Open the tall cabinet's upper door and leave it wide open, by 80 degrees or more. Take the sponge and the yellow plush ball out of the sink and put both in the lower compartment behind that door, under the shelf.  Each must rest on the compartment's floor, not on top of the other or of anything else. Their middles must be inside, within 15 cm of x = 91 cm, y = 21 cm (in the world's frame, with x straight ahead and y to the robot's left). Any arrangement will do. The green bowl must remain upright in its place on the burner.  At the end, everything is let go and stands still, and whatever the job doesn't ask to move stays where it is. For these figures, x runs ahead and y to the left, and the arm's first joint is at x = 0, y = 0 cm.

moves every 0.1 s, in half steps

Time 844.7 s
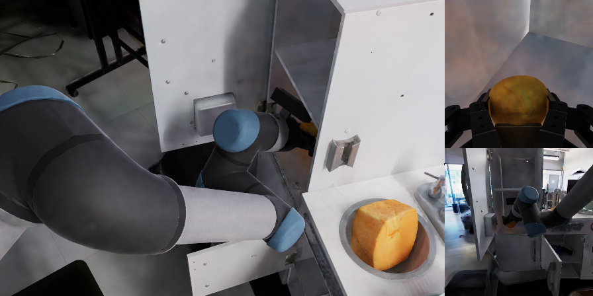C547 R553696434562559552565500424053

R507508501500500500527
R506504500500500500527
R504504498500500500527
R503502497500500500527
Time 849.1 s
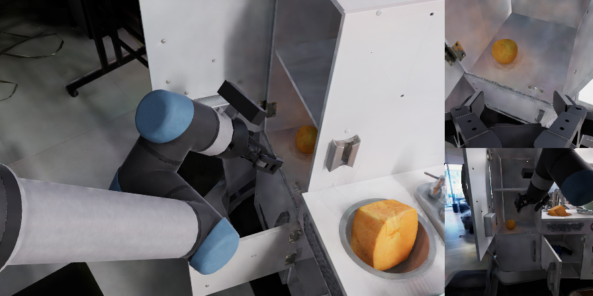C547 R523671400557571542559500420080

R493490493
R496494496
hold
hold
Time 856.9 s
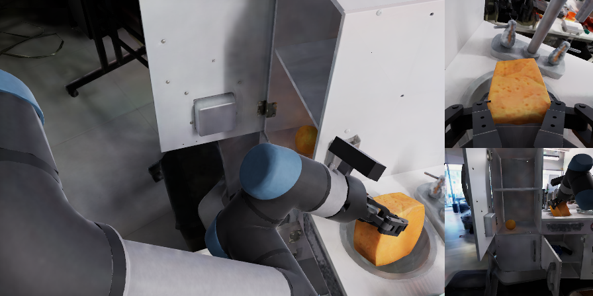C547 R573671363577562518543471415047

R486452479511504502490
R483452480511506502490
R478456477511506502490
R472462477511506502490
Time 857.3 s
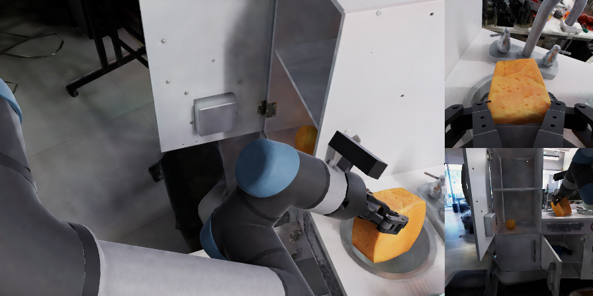C547 R571665361577561519542475413047

R466466478511506502490
R463468478511504502490
R461472478510504501490
R461474478510504501490
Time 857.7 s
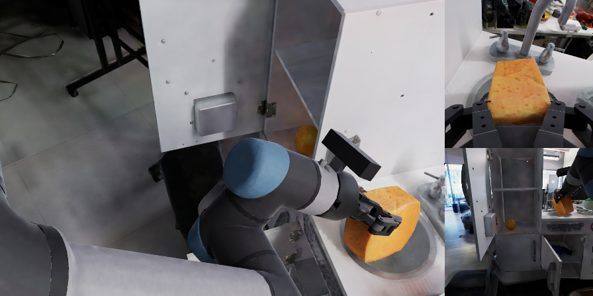C547 R567662359576561520540480411047

R458476478510504501490
R458478478510504501490
R458480478510504501490
R457480479510504501490
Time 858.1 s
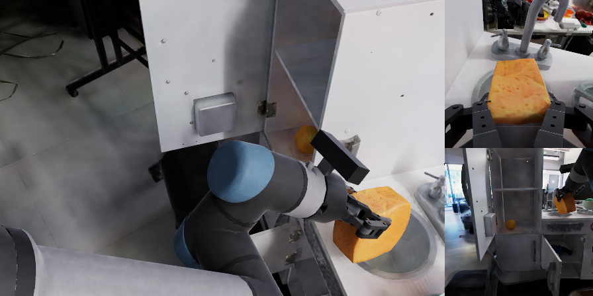C547 R562660357576561522539483410047

R457480479510504501490
R457480479510506501490
R455480478510506501490
R455480478510506501490
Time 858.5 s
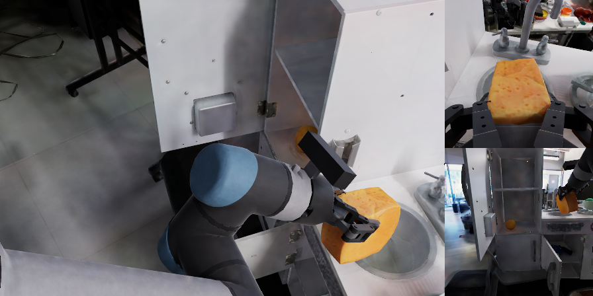C547 R558658355576561523538486408047

R455480478510504501490
R457480479510504501490
R467484483509502502490
R469484483507504501490
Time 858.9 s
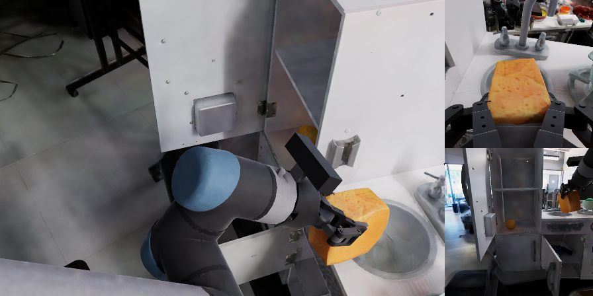C547 R552656353576560524536491407047

R474484484507504501490
R474482484507504501490
R474482484507502501490
R475482486507502501490
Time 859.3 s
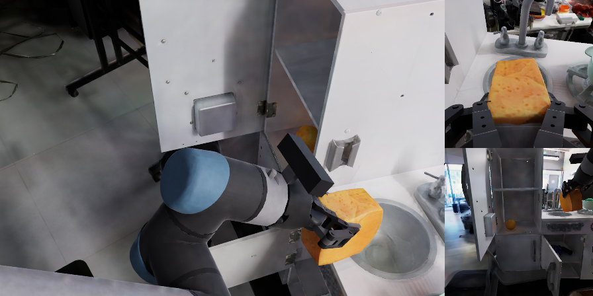C547 R549655352576560525535493407047

R477482487507502501490
R481484488506502500490
R477482487506504500490
R472478486507504501490
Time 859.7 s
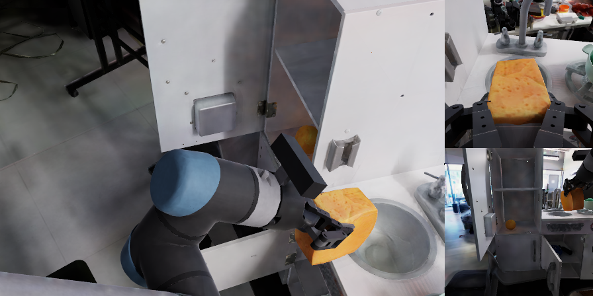C547 R546653351576560525535496406047

R468474485508504500490
R465472482510504501490
R472478486507504501490
R481484488
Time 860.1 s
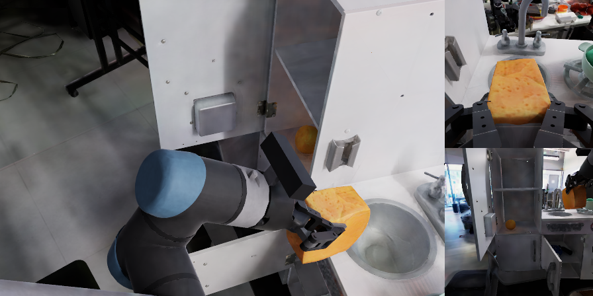C547 R543650349576559526534499406047

R488490492
R493494493
R497496494
R498498496
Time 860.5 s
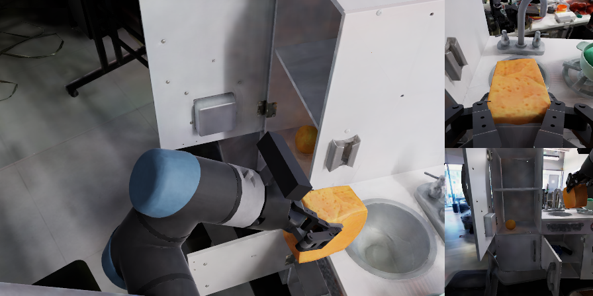C547 R541649349576559526533500406047

hold
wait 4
R494506513
R474520552500500503490
R443538602
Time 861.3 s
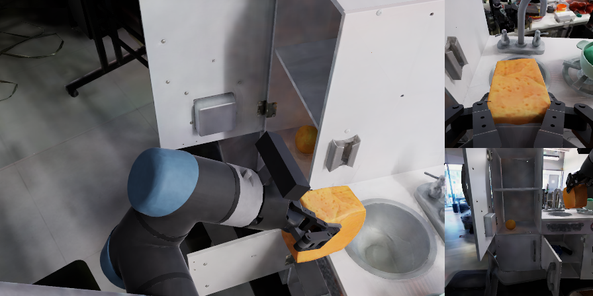C547 R540650350576559526532500405047

R405558659500500506490
R364572701499502504490
R382560669
R359564677
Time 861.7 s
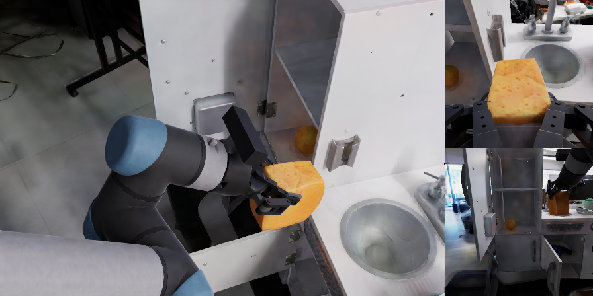C547 R528657370575561525532500405047

R344562672
R340560662
R359550634500500497490
R398534591
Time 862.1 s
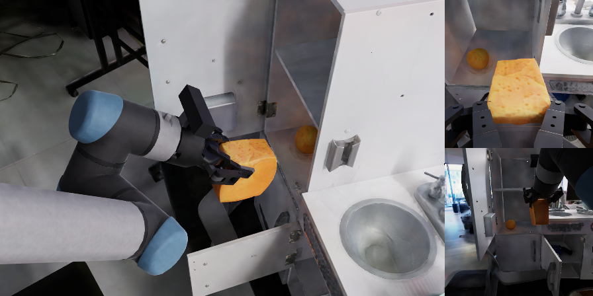C547 R510664388575561525531500405047

R436520556
R466510531
R482506516
R492502512
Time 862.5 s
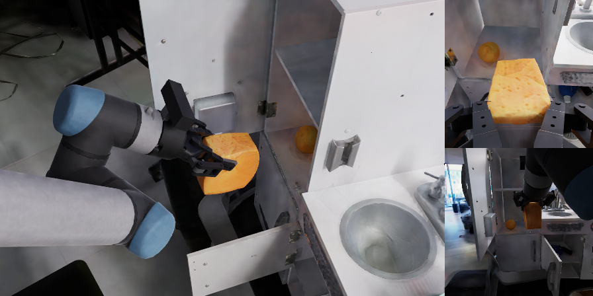C547 R504666393576560525531500405047

R496502507
hold
hold
hold
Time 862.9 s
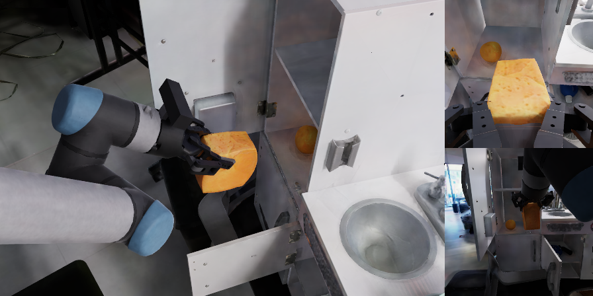C547 R504666394576560525531500405047

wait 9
R509502502
R516504506501502499490
R527508511503504497490
R536512514503506497490
R542514516504506496490
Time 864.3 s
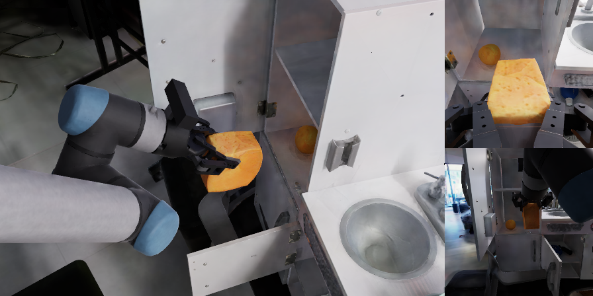C547 R507667395577559525530500405047

R543516518504508496490
R545516519504508496490
R545516519504508496490
R546516518503506497490
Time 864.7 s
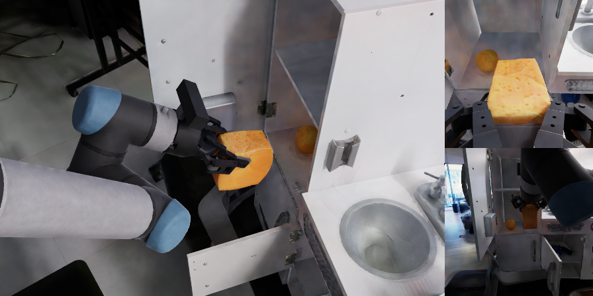C547 R512668397578558523528501404046

R546516518503506497490
R546516518503506497490
R548516519504506496490
R548518519504508496490
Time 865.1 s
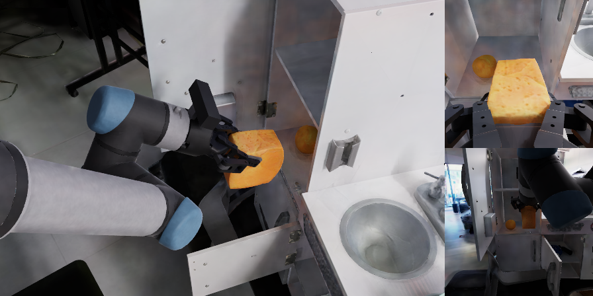C547 R517670399580556522525502403046

R548518519504508496490
R546518518504508496490
R545518519504506496490
R545516519504506496490
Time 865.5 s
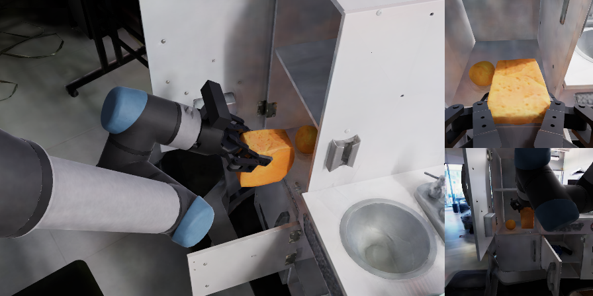C547 R523671401581554521523503403046

R545516519504506496490
R545516519504506496490
R546518518503508497490
R546518518503508497490
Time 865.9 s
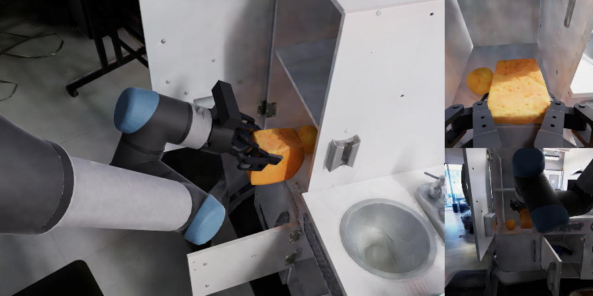C547 R528673403583552519520504402046

R546518518503508497490
R546518518501508496490
R546518518503506494490
R546518518503506494490
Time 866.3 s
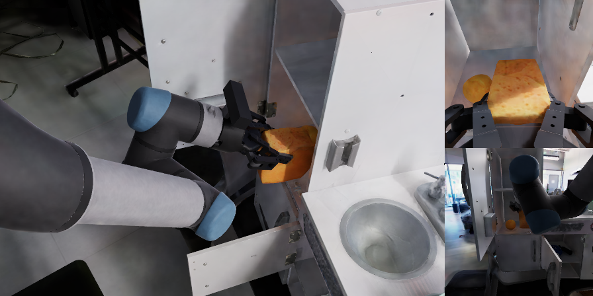C547 R533674405584551517518505402046

R546518518504506496490
R545518519504506496490
R545520519503506497490
R545520519503508497490
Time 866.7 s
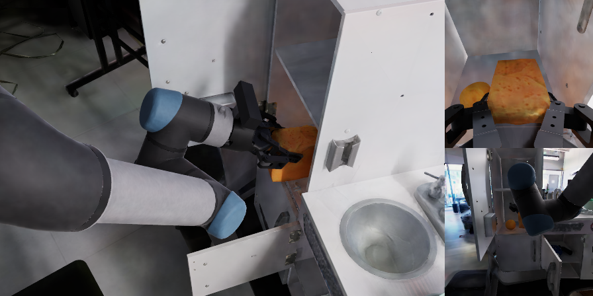C547 R539676407586549516515506401046

R546520518503508497490
R546520518504508496490
R546520518504506496490
R546520518504506496490
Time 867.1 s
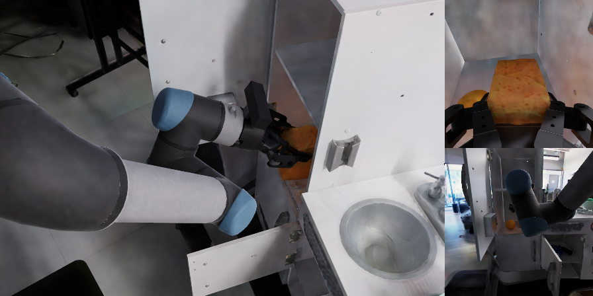C547 R544678409587547514513507401046

R545520516503506497490
R543524515503506497490
R545526513
R543528512
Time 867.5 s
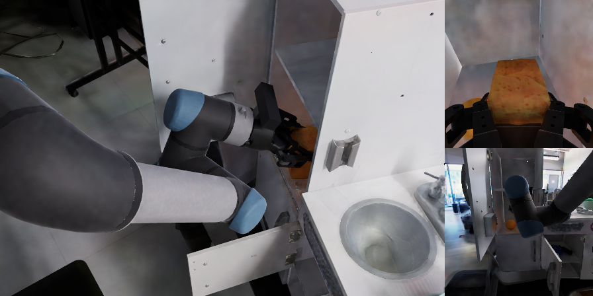C547 R549680411588546513511508401046

R543530512
R536528508
R530526508
R523522505
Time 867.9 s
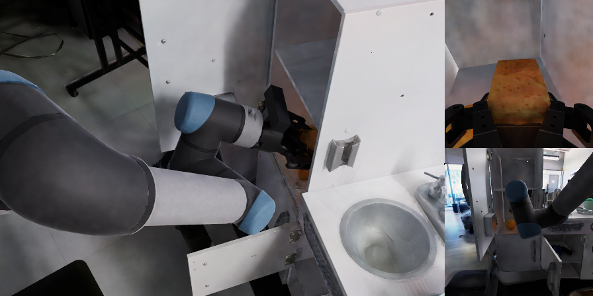C547 R554682412588545513510508401046

R517518505
R511514502500502500532
R507512501500502500532
R504508501500502500532
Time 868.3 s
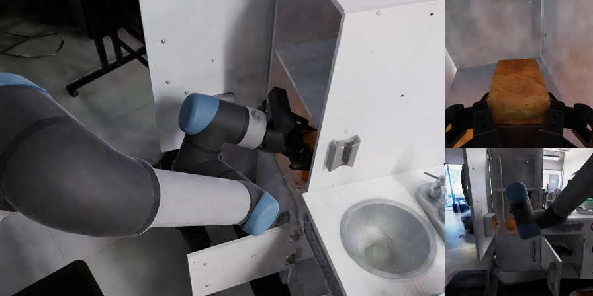C547 R555683412588545512510508401046

R503508500500500500532
R499508501500500500531
R497508500500500500516
R484504499
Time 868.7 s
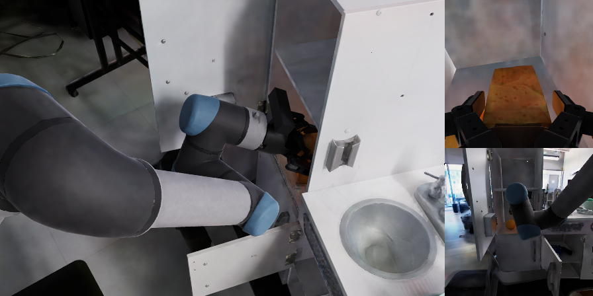C547 R555684412588545512510508401078

R473502497
R460500496
R453496495
R450494495
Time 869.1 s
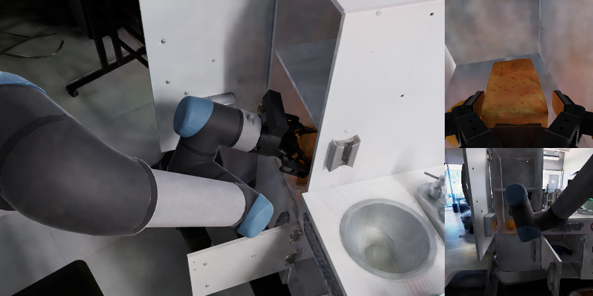C547 R552685411588545512509508401078

R447492496
R447490496
R446490497
R447486496
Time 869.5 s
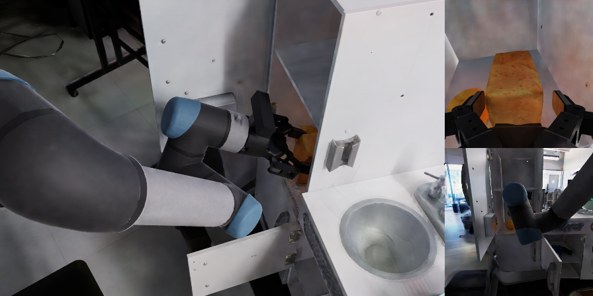C547 R546685411588546512509508401078

R447482496499498499500
R447480496
R449478494497496497500
R459482495
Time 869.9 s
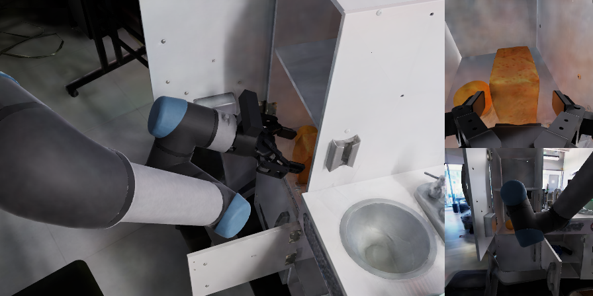C547 R541683410588545512510507401078

R460478496497494497500
R460476496496494499500
R459472495494492497500
R456470495494492497500
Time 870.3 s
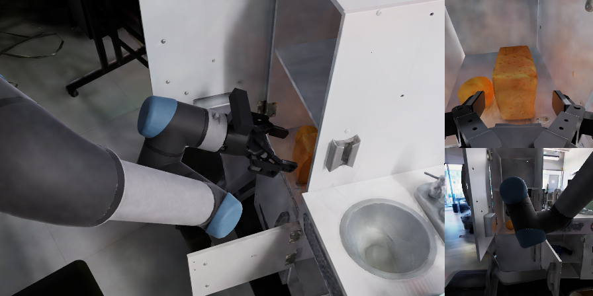C547 R537681409588545513512505401078

R454468494493492496500
R454468494493492496500
R453466492493492496500
R453466492493492496500
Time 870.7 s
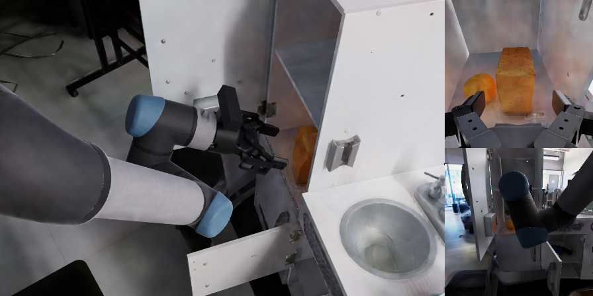C547 R532678408589544514515502401078

R464474495494492497500
R473480497496494499500
R483486498
R489490501
